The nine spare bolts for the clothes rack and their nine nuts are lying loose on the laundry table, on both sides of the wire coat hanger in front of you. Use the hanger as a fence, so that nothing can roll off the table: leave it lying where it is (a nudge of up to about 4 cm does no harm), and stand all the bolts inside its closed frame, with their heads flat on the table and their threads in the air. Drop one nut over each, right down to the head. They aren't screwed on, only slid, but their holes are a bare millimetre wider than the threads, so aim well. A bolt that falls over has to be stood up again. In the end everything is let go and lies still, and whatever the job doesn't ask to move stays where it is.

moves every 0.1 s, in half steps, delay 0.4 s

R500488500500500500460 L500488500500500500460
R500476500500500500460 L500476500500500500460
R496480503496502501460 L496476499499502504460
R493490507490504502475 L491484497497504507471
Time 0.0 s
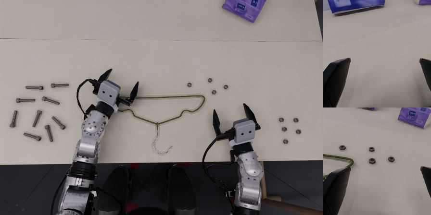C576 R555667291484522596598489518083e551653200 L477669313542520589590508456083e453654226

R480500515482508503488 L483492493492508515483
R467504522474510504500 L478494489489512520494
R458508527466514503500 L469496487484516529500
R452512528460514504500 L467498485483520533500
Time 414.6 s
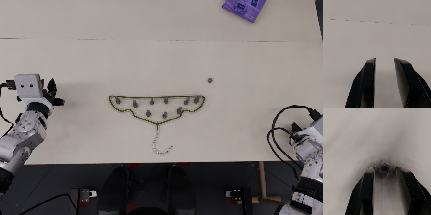C576 R613679274543581539568499426024e573630218 L427658305493548587600499509022e417621224

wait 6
R498502498500500502476
R498502498500500502476
R500502498500500502488
R500502498498500500489
R500502498498500500489
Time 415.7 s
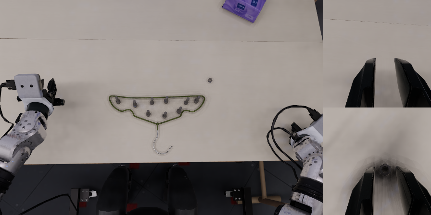C576 R613679275544581540568499427018e573630218 L427658305493548587600499509022e417621224

R500482498
R500462498
R492458501502496502490
R489460508508494501490
R472470513510488500490
R460470517510484500490
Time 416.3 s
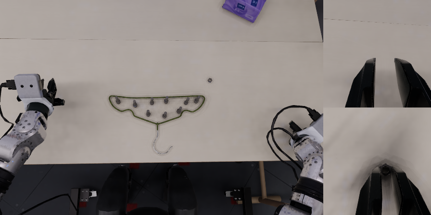C576 R612679274543582538568498427012e573630218 L427658305493548587600499509022e417621224

R444468519512476498490
R432468521514470500490
R425468522516468499490
R425468524516468501490
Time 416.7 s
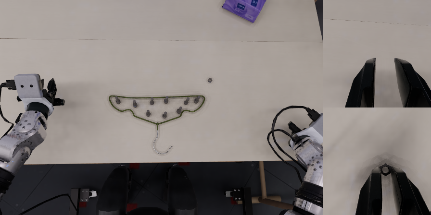C576 R608675274540582541572499431012e574631215 L427658305493548587600499509022e417621224

R423468525516468501490
R425470522514468502490
R424472520514468502490
R424474518514468500490
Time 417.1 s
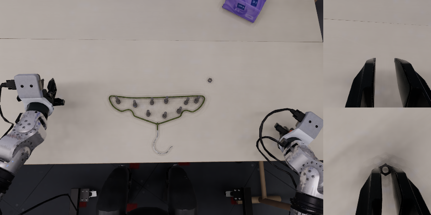C576 R597673276533579551583502444012e574633210 L427658305493548587600499509022e417621224

R422476517514468500490
R422476517514468500490
R426476516512468500490
R428476516512468500490
